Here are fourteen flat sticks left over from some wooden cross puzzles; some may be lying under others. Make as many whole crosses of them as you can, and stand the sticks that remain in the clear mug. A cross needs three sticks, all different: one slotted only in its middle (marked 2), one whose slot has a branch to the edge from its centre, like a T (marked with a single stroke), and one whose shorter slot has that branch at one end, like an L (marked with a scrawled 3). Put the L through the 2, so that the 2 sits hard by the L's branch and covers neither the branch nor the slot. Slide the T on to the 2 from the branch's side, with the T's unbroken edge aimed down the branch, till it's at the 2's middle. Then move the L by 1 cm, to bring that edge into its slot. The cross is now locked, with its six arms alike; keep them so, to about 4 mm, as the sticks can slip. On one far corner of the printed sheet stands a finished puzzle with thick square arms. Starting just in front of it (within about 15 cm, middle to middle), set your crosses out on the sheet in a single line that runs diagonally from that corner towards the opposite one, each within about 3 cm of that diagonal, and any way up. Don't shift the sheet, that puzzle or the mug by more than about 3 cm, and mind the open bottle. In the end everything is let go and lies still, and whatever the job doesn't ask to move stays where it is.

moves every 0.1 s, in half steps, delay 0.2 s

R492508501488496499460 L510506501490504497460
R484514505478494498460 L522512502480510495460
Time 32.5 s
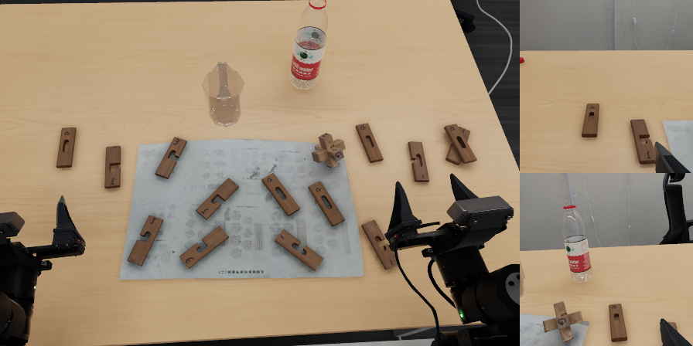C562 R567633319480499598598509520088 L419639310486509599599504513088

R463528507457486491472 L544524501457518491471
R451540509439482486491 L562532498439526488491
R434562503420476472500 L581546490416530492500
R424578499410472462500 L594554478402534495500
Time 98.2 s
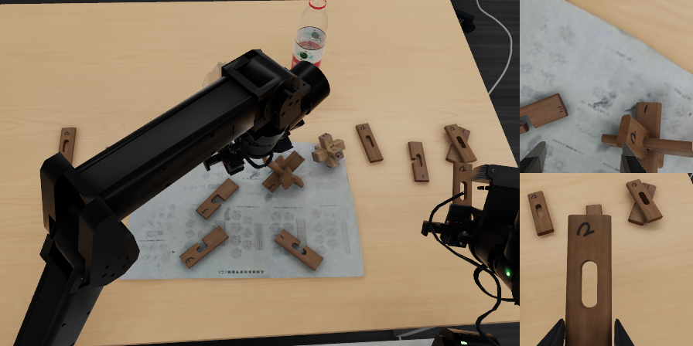C562 R583642310508569572599500488029 L500652338489597524584496554045

L481526491489384479500
L479530488489382485500
L479530488489382489500
L479528488486382493500
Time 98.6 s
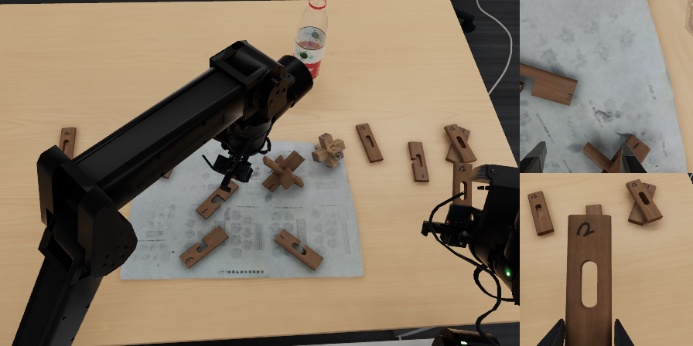C562 R583642310508569572599500488029 L497655337491599511519491598045

L479528488486382497500
L481524487488394501500
L483520485488406503500
L489514487492430503500
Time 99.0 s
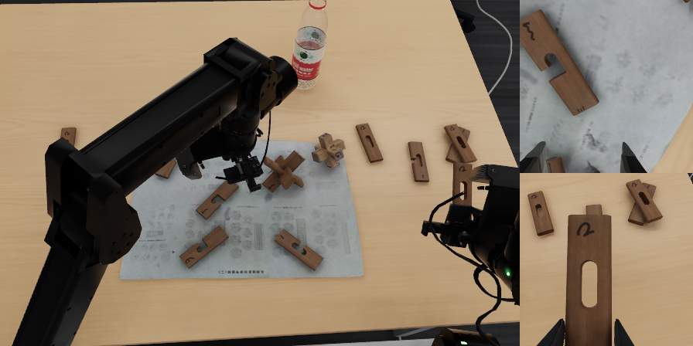C562 R583642310508569572599500488029 L493660337491600497451498587045

L491510491494450504500
L494508494496474504500
L494506494496488502500
L496502496496494502500
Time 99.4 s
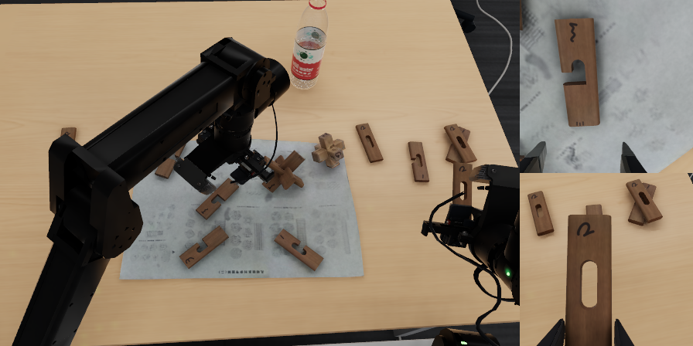C562 R583642310508569572599500488029 L491662336491599492426499567045

L496502496
L496502496
L496504494
L496502496
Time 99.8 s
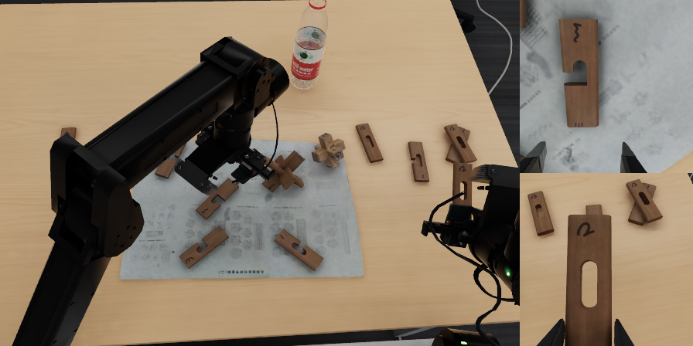C562 R583642310508569572599500488029 L491662336491599491425499566045

hold
hold
hold
hold
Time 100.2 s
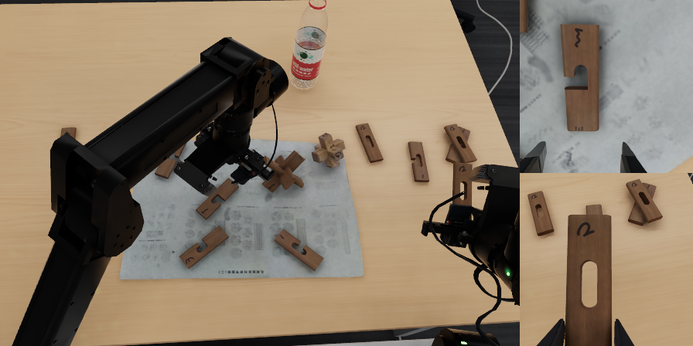C562 R583642310508569572599500488029 L491662335491599490424500565045

L504518498
L506532498
L508526501
L510522503
L510522503
L510522503
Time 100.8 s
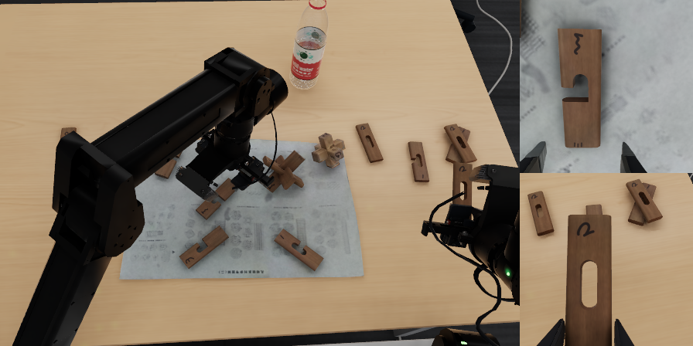C562 R583642310508569572599500488029 L491667335490599489424500565045

L510518501
L508510501
L506510502
L504512502
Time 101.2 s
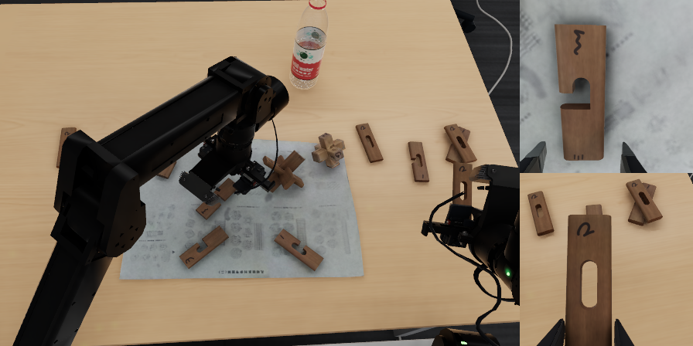C562 R583642310508569572599500488029 L492671335490599489424500565045

L504516502
L504516502
L504510502
L504504502
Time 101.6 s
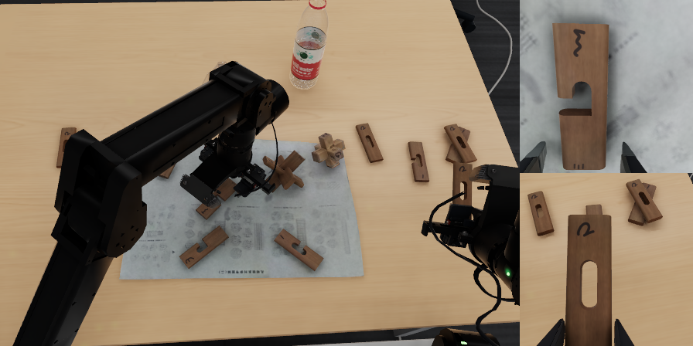C562 R583642310508569572599500488029 L492673334490599489424500565045

L504502504
L504502504
L504502502
L504502502
L504502502
hold
L502502502502502498460
L502502502502502498460
L502502502502502500468
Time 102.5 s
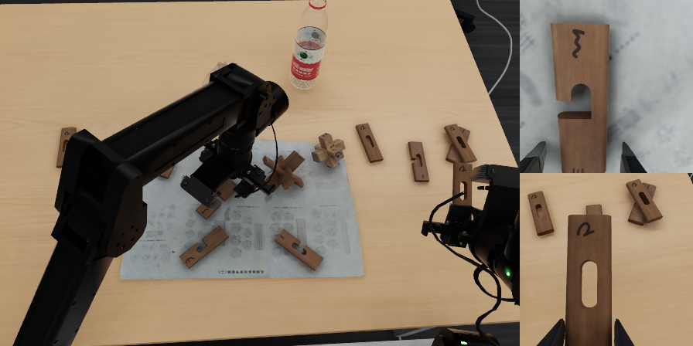C562 R583642310508569572599500488029 L492673334491599489424500565032

L502502502500500500472
L502502502500500500472
L502502500500500500472
hold
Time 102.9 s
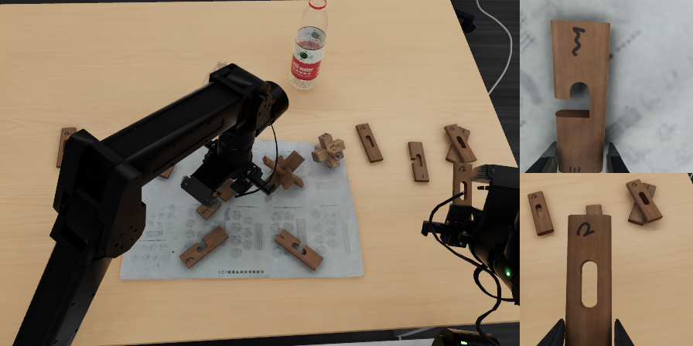C562 R583642310508569572599500488029 L492673335491599490424500565028

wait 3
R498484500508500499490 L500492500
R498468498516498497490 L500482502
R497436492532498494490 L498464500500508500490
R495410486547496491490 L494446498498514500490
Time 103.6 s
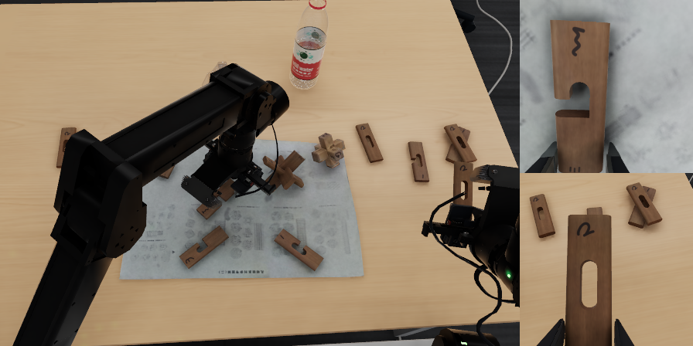C562 R583639310508565575599500489029 L493673335491599491424500565028

R492386477557492486490 L484438493494534498490
R488378473564490480490 L479436490492552495490
R476384492556480472490 L471444490492578493490
R471394514547476465490 L466446492493596489490
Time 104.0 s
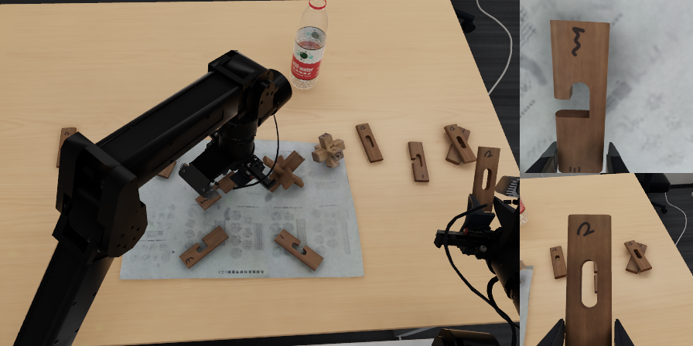C562 R582623307508540591600497492029 L493667336492599491433502575028

R447410546535470454490 L464452494493608487490
R427420569530466446490 L465458492493612487490
R405434574528468444490 L465458492493612487490
R393438567530470446490 L465458490493612487490
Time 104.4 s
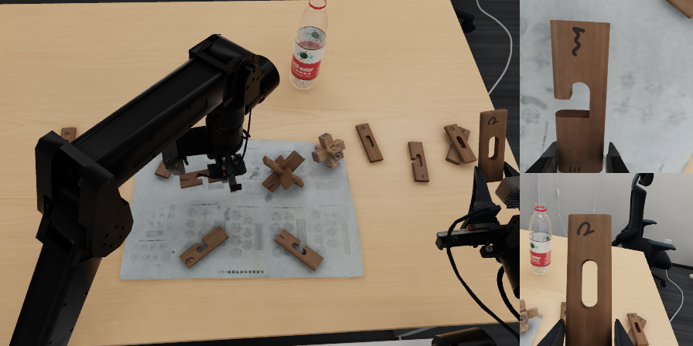C562 R571603313492512599595470512028 L488660335494599490494510599028

R379446546531472452490 L463460489495614488490
R374454531533474456490 L463460487495614488490
R367462509533476462490 L465460490497614488490
R366468497530478466490 L463460489497614488490
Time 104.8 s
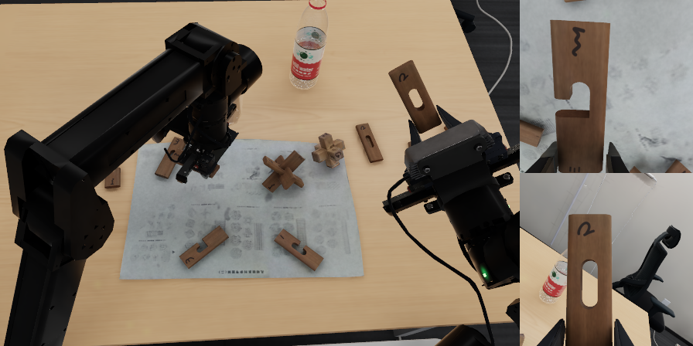C562 R550596323474503597578442523028 L484655334496599490552511585028

R369476475530480470490 L463462487497614488490
R372480461530482472490 L463462487499614488490
R380486443528484474490 L463462485499612488490
R384494434526484476490 L465464488499612488490
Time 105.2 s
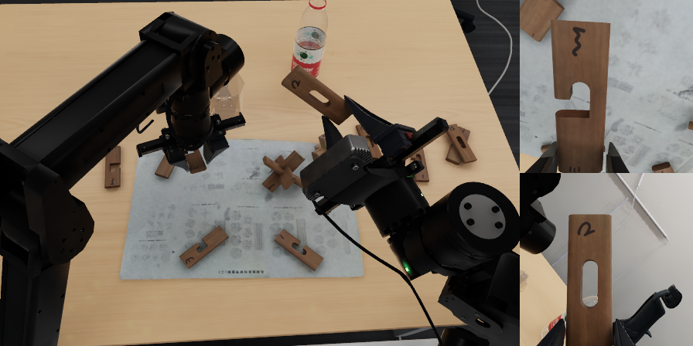C562 R520593320455494589556420522028 L477650332498599490597505523028

R395502425524486478490 L465466486501614490490
R401510419521486479490 L465466486501614488490
R411534426518490475490 L465464486501614488490
R418552436514492473490 L465466486501614488490
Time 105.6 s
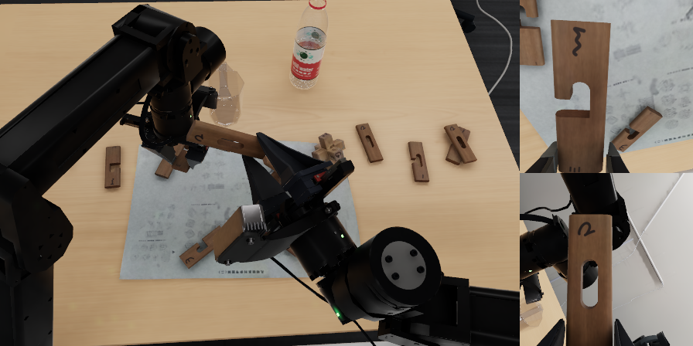C562 R497595305443490581538409516028 L471646330499599490589496455028

R429582457508494468490 L467468484503614490490
R434598469506496466490 L467468484503614490490
R443598488504498468490 L467468484503614490490
R450588501502498472490 L467470484503614490490
